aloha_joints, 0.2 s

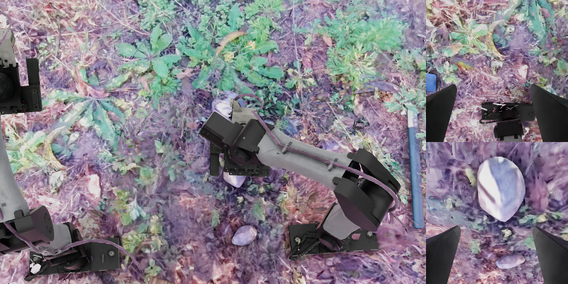R joints 52 88 60 -52 8 57, 166 -87 246, 22 4 -97, -9 -99 -6, 87. L joints 12 85 107 -86 4 10, 271 360 488, 44 2 -90, 2 -100 -1, 87. Camera -184 -3 1472, 33 -3 -94, -8 -100 0
[0.211, 1.482, 1.871, -1.508, 0.075, 0.178, 1.00, 0.915, 1.540, 1.043, -0.908, 0.147, 0.999, 1.00]

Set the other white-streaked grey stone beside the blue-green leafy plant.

[0.211, 1.482, 1.871, -1.508, 0.075, 0.178, 1.00, 0.915, 1.524, 1.018, -0.891, 0.198, 1.001, 1.00]
